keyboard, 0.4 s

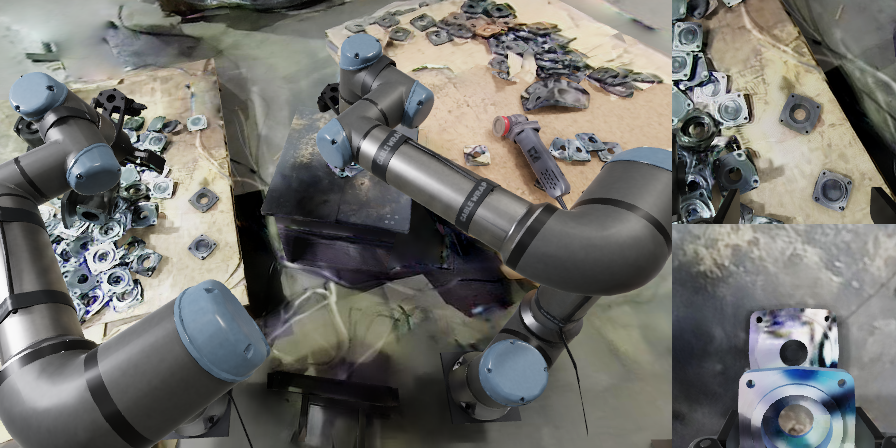R 42 760 609, 0 100 -1, 79 1 61, 76. L -444 711 552, 5 95 30, 97 3 -23, 88. Camera 1011, 0 87 49, 100 0 0

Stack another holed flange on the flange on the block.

R> x24 L> d13 f107 w43 k7 e11 j3
